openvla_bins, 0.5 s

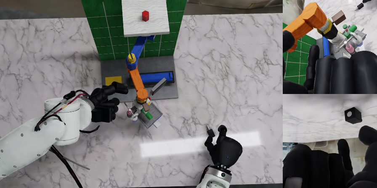R 267 146 1077, -33 -47 82, -78 63 5, 28, tips -16 -138 197, -5 -168 191, -30 -137 94, -13 -136 82, 2 -128 80. L -46 -10 860, 87 -48 13, -2 24 97, 35, tips -37 145 187, -26 179 184, -29 139 86, -18 136 76, 1 130 70. Camera 1124, 0 -29 -96

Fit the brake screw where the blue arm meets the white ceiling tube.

131 132 128 110 105 178 89 128 128 128 128 128 128 128 128 128 128 128 128 128 128 128 128 129 128 128 128 128 104 128 128 128 128 128 128 128 128 128 128 128 128 128 128 128
